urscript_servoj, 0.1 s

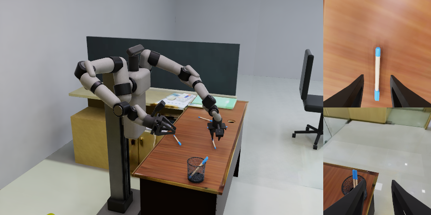R joints -109 101 -121 -99 85 -12 -22, 402 -435 299, 93 19 -32, 20 -98 0, 35. L joints -69 6 -78 -66 20 67 -51, 528 36 59, -3 9 -100, -95 -32 0, 34. Torso joints 560. Base. Camera 748 -1625 857, -30 89 -34, 95 32 0
servoj([-1.9080, 1.7547, -2.1205, -1.7330, 1.4876, -0.2152, -0.3791]) # right
rq_move(156) # right
servoj([-1.2002, 0.1063, -1.3569, -1.1514, 0.3463, 1.1691, -0.8893]) # left
rq_move(158) # left
set_torso([0.560])
set_base([0.000, 0.000, 0.0000])

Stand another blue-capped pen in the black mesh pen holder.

servoj([-1.1890, 0.1028, -1.3569, -1.1482, 0.3442, 1.1664, -0.8809]) # left
rq_move(156) # left
